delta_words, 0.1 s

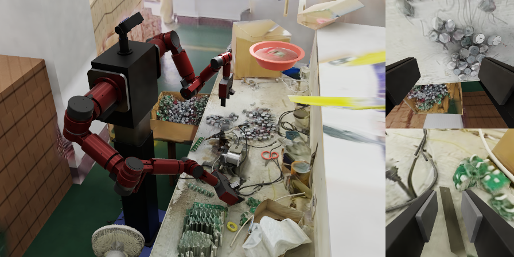R 203 1243 1275, 68 71 19, 27 0 -96, 30. L 189 1149 1969, 1 100 3, -33 3 -94, 78. Camera 1276, 0 56 83, 100 0 0

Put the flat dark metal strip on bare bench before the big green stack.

R down 3 tipaway 0 close 2
